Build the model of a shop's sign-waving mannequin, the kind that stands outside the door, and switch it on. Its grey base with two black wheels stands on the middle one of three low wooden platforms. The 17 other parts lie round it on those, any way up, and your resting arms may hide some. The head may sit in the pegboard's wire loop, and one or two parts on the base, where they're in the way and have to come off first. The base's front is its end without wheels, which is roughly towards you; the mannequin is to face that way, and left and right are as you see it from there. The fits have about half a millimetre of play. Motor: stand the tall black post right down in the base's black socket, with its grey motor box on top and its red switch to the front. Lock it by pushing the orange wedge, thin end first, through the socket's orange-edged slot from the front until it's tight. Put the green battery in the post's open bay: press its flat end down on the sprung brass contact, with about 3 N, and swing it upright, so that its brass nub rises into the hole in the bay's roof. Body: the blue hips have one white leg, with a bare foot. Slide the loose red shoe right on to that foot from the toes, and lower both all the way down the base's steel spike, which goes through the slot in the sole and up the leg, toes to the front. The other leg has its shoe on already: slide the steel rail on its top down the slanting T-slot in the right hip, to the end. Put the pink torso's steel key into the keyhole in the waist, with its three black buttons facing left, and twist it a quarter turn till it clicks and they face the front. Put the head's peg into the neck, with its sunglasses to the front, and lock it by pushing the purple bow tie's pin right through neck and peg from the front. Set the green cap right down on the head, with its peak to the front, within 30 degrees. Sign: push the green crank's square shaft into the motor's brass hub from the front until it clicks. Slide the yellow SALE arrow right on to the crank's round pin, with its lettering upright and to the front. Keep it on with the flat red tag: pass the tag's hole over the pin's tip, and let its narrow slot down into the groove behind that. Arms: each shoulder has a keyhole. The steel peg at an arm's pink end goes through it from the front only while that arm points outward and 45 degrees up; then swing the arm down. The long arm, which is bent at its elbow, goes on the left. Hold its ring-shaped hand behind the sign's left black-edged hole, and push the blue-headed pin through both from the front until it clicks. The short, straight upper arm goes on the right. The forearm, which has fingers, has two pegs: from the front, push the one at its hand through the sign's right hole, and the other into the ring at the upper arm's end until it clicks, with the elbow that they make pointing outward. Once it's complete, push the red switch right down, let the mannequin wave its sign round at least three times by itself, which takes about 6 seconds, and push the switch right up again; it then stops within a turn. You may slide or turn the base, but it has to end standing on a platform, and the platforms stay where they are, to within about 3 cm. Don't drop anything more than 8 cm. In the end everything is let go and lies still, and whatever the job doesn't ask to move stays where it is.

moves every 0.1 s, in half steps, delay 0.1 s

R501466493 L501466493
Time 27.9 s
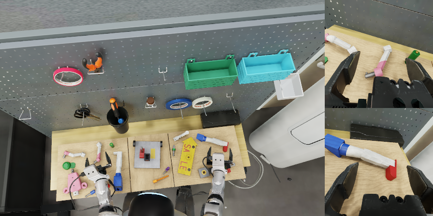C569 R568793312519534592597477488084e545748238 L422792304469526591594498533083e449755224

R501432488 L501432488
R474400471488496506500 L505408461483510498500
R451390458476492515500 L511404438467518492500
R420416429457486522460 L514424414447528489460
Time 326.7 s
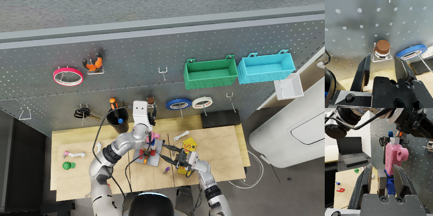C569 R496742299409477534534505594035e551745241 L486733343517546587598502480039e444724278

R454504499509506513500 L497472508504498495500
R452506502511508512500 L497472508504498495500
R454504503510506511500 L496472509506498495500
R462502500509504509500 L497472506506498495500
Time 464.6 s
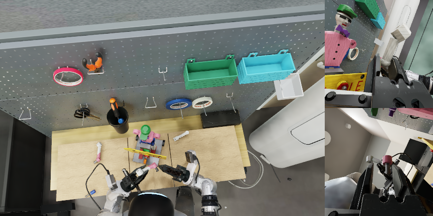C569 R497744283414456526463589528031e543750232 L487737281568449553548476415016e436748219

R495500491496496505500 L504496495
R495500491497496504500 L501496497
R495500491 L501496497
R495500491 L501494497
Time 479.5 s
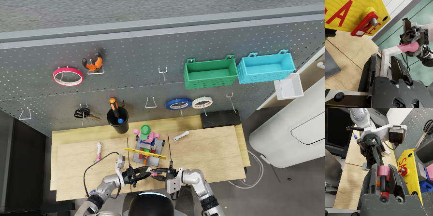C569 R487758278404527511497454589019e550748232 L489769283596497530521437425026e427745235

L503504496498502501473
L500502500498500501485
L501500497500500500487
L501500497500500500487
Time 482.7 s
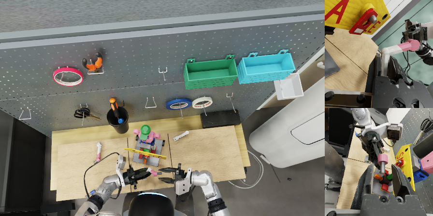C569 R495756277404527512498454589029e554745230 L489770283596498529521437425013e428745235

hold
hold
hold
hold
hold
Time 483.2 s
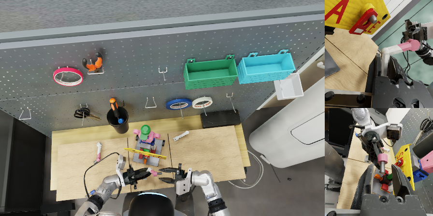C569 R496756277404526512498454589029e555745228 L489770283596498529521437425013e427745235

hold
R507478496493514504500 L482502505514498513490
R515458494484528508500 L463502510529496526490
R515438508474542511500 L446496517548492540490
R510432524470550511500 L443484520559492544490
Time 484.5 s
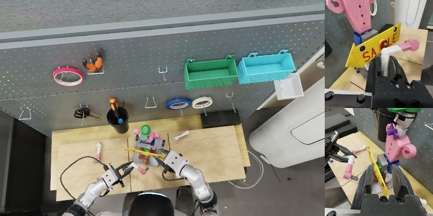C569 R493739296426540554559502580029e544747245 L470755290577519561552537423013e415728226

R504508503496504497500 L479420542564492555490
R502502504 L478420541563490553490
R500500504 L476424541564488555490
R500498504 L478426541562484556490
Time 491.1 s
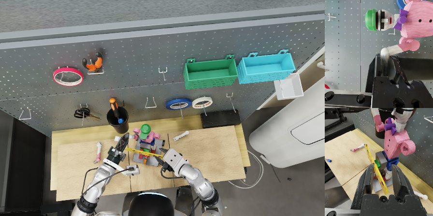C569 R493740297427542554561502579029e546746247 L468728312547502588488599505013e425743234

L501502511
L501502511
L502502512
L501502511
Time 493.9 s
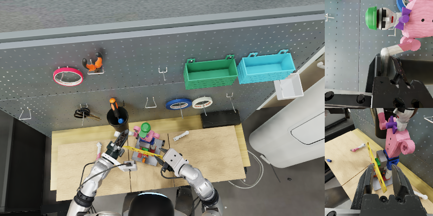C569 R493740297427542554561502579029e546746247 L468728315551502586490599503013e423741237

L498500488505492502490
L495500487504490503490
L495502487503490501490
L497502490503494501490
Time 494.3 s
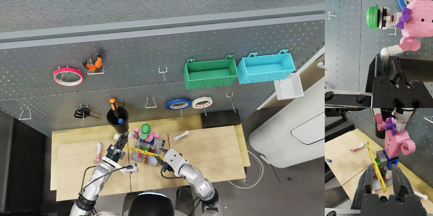C569 R493740297427542554561502579029e546746247 L467728313547501588490599505013e424743234

L498500496
L499500498
hold
L501502502501502502490
L500502504502506504490
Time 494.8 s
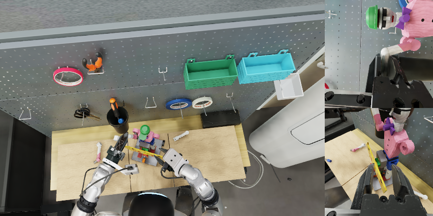C569 R493740297427542554561502579029e546746247 L467728313546500589490599505013e425743234

L500502509502508504490
L498502510500506500490
L499502512
L499502512
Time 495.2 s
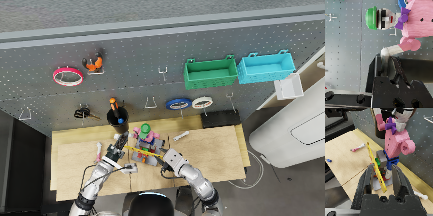C569 R493740297427542554561502579029e546746247 L467728314550500587490599507013e424742235

L499502507
L499502503
hold
hold
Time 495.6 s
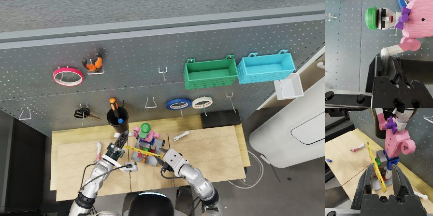C569 R493740297427542554561502579029e546746247 L468728315550499586490599507013e424742236

L498502501
L496504502
L496504502
L496504502
L498504505
L499504507
L499504507
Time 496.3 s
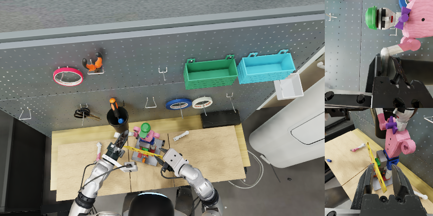C569 R493740297427542554561502579029e546746247 L468728316551499586490599507013e424742236

L498504505
L499504503
L498504501
L498504501
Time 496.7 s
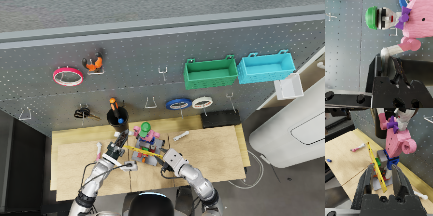C569 R493740297427542554561502579029e546746247 L468728316550499586490599507013e424742237

L498504501
L498504501
L498504501
L498504501
L498504501
L498504501
L498504501
L498504501
L498504501
L498502501
hold
L498500501
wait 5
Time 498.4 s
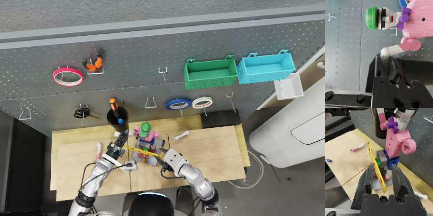C569 R493740297427542554561502579029e546746247 L468728316550499586490599507013e424742237

hold
L499500503499502503490
L499498503498504501490
L497498504498504501490
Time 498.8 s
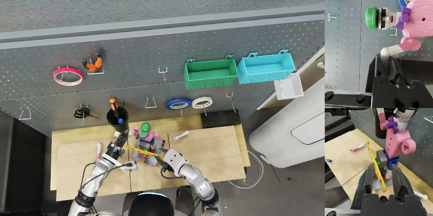C569 R493740297427542554561502579029e546746247 L468728316551501586488599506013e424742237

L497498504497504499490
L497498504
hold
hold
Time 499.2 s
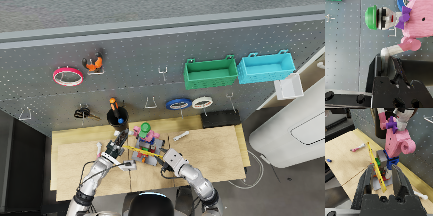C569 R493740297427542554561502579029e546746247 L468728317553502585489599505013e423741238

hold
hold
hold
L500498504
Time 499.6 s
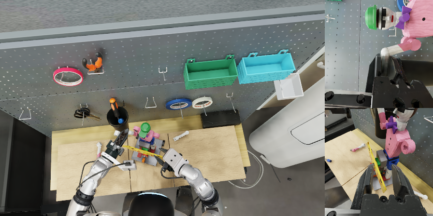C569 R493740297427542554561502579029e546746247 L468728317553502585489599505013e423741238

L501498506
L505500509
L506500511
L504500507
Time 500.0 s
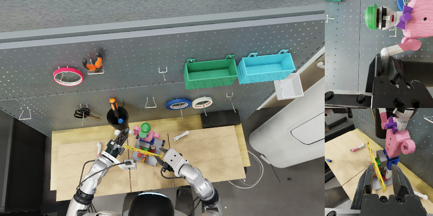C569 R493740297427542554561502579029e546746247 L468727318553502585489599505013e423741239

L504500503
hold
hold
hold
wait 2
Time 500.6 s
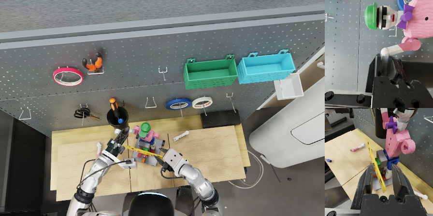C569 R493740297427542554561502579029e546746247 L468728318553502585489599504013e423741240

hold
L496504502496502484490
L488508504491504469490
L480512506486504455490
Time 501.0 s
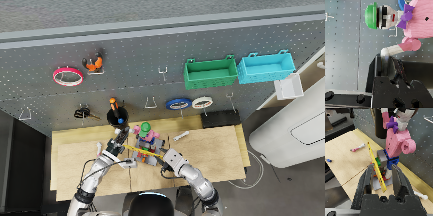C569 R493740297427542554561502579029e546746247 L467728319553499585496600504013e424742240

L480514506485504454490
L482516505484502452490
L484518504482500453490
L485518501482500453490
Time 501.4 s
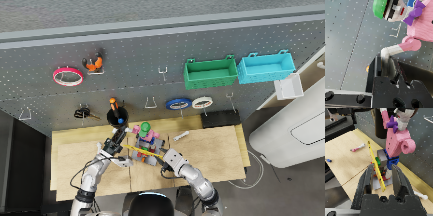C569 R493740297427542554561502579029e546746247 L464730320552492585523597496013e426744238

L485518501482502453490
L488520499482502453490
L490522498485500454490
L491522496485498454490
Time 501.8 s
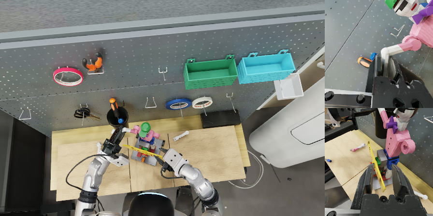C569 R493740297427542554561502579029e546746247 L462733321548485586549586487013e429747236

L491522496485498454490
L493524495485500454490
L494524497485500454490
L495526494485498454490
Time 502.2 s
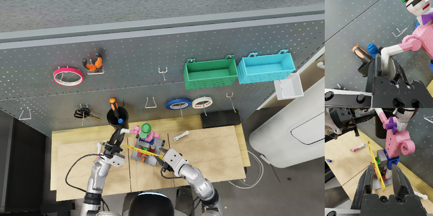C569 R493740297427542554561502579029e546746247 L460736320542480589570569483013e434750234

L496526493485498454490
L498526492487498453490
L501526493487500453490
L503524492487500453490
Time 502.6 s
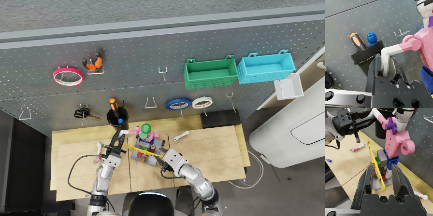C569 R493740297427542554561502579029e546746247 L460740320533476591587545480013e438752232

L505524493485500454490
L506522495486502455490
L509520495488502459490
L507516496491502469490
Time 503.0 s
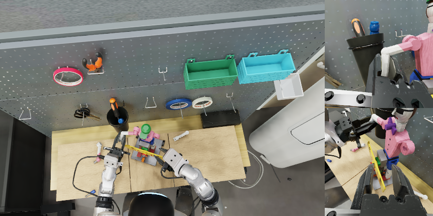C569 R493740297427542554561502579029e546746247 L460743319526475593596520478013e443754230

L508516494491502469490
L508516494490502467490
L508516494491502469490
L507510496494502480490
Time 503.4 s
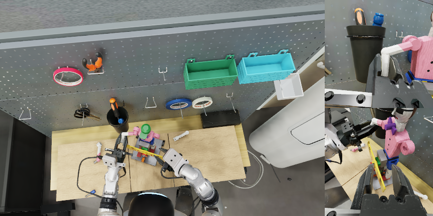C569 R493740297427542554561502579029e546746247 L461746319522476595598501478013e446755230

L504506495497502490490
L503502496
L503502496
L503502496
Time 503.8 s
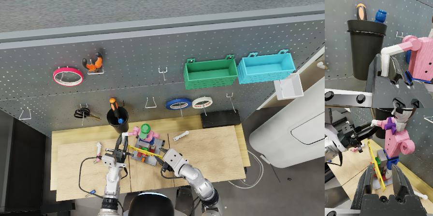C569 R493740297427542554561502579029e546746247 L461746319521476595597498478013e447755229

L503502496
L503502496
L504500498
L504500498
L504500498
L504500498
L504500498
L504500498
L504500498500500500514
L502500499500500500512
L499502489500500500510
L494506480
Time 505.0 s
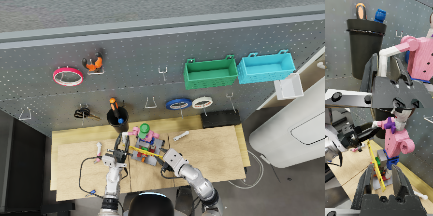C569 R493740297427542554561502579029e546746247 L461747318521476595597497478024e447755229

L494504480
L496500484
L496500484
L495502482
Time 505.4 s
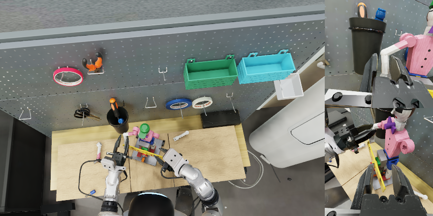C569 R493740297427542554561502579029e546746247 L460747315521476595597497478024e447755226

L495502482
L495502482
L495502482
L496502488
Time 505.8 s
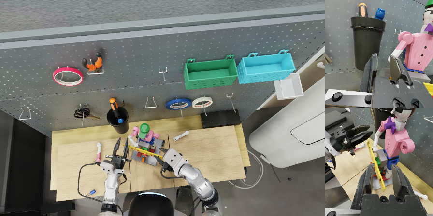C569 R493740297427542554561502579029e546746247 L460748312521476595597497477024e447754224

L497500495
hold
hold
hold
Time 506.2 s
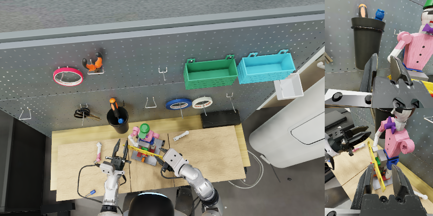C569 R493740297427542554561502579029e546746247 L459748312521476595597497477024e445753221

hold
L483520480484506513500
L468536460469514523500
L449554441453522536500
L440560432446526539500
L430564426442526544500
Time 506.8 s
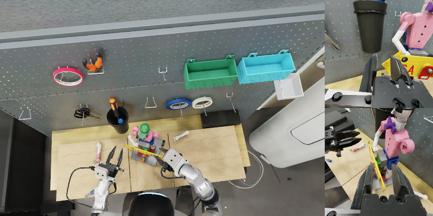C569 R493740297427542554561502579029e546746247 L452758302535505594593509465024e435745214

L426564426442526544500
L423566425440524545500
L418566425441524546500
L418566423441524546500
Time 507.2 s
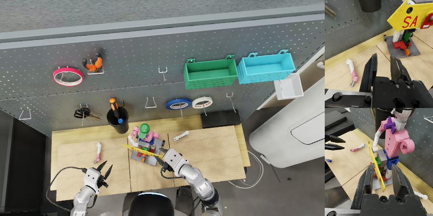C569 R493740297427542554561502579029e546746247 L441770287543548576581515444024e423731210

L413568423442524548500
L407572420439522552500
L406574418440524554500
L404574415437524553500
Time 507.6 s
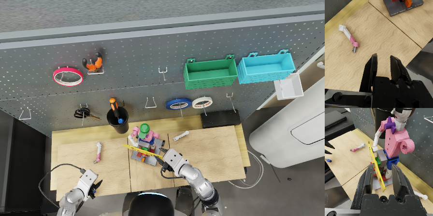C569 R493740297427542554561502579029e546746247 L429782273536581546566512426024e417721213

L405574412437524553500
L416562424447518545500
L429548440458514537500
L451528462474506524500
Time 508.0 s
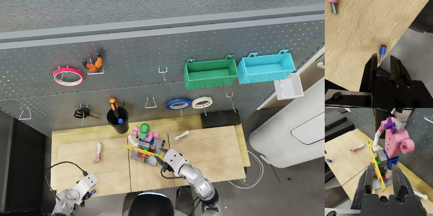C569 R493740297427542554561502579029e546746247 L419794260519597513553501415024e414718219

L465512480488502515500
L476502492496500509500
L478498500499500507500
L480498501499500507500
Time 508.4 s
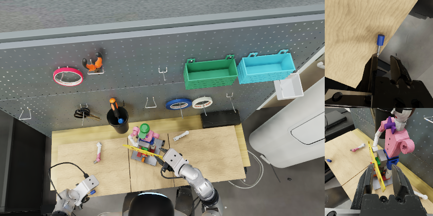C569 R493740297427542554561502579029e546746247 L417795258516598508552498415024e413718221

L479498502499498507500
L479498502499498507500
L479498502499498507500
L479498502501498506500
L479498502501500506500
L481496503501500506500
L479496504502498508500
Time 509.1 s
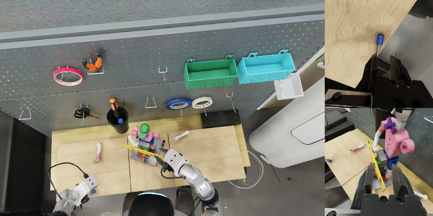C569 R493740297427542554561502579029e546746247 L417795258516598507552498414024e413718221

L479496504502498508500
L480496506502498508500
L480498506501500506500
L479498504501500506500
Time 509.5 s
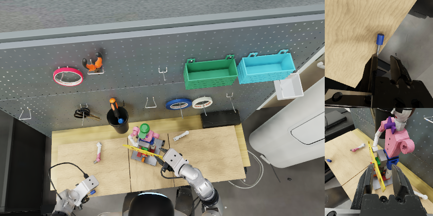C569 R493740297427542554561502579029e546746247 L417795258516598507552498415024e413718221

L481498503499500507500
L480498501499498507500
L480498501499498507500
L481496503501500506500
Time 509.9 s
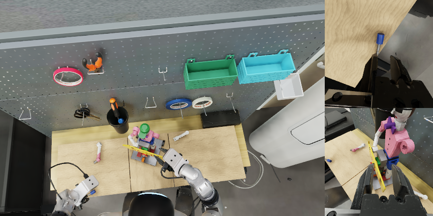C569 R493740297427542554561502579029e546746247 L416796257516599507552498415024e413719221

L482496505501500506500
L483512506503500505500
L484524508504500507500
L484532504501500506500
L483530498499500507500
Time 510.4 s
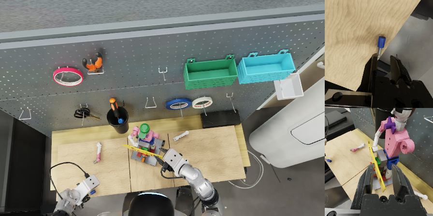C569 R493740297427542554561502579029e546746247 L417799259516598509551499414024e414721222

L480522497499498507500
L480518497499498507500
L479516499499498507500
L481516503501500506500
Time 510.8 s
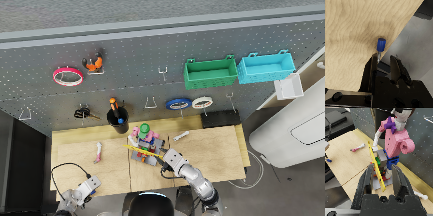C569 R493740297427542554561502579029e546746247 L418802259516598508551499414024e415724222

L482518500501500506500
L481514498501500506500
L481508498499498507500
L479502499499498507500
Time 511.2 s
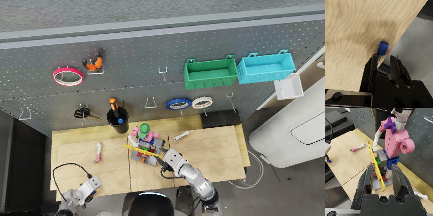C569 R493740297427542554561502579029e546746247 L418805259517598509551499414024e415726223

L480500501499498507500
L480500501501498506500
L479500499501498506500
L479500499501498506500
L480498501501498506500
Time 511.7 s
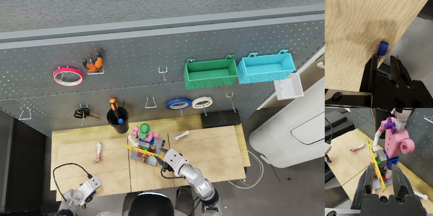C569 R493740297427542554561502579029e546746247 L418805259517598509551499414024e415726223

L479498502502498508500
L479498504502498508500
L479498504502498508500
L481498503501498506500
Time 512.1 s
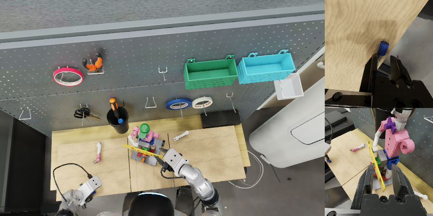C569 R493740297427542554561502579029e546746247 L418805259516598509551500414024e415726223

L480498501499498507500
L480498501499498507500
L473498500499498507500
L467498501501498506500
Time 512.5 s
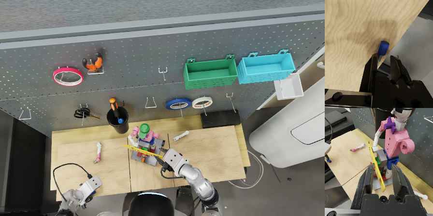C569 R493740297427542554561502579029e546746247 L418805259516598509551500414024e415726223

L467498501501498506500
L471496501501498506500
L474496502499498507476
L477496503499498507476
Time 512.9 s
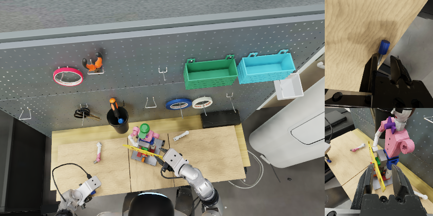C569 R493740297427542554561502579029e546746247 L417805259516598509551500414013e415726223

L478498500499498507487
L478498500499498507494
L478498500499498507494
L478498500499498507494
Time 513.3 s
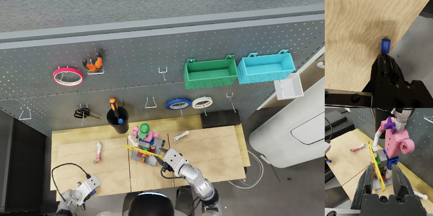C569 R493740297427542554561502579029e546746247 L416805259516598509551499414006e415726223

L485488501499498507494
L493478499499498507494
L493448504501498506494
L488426508503498505494
L485442515505498504494
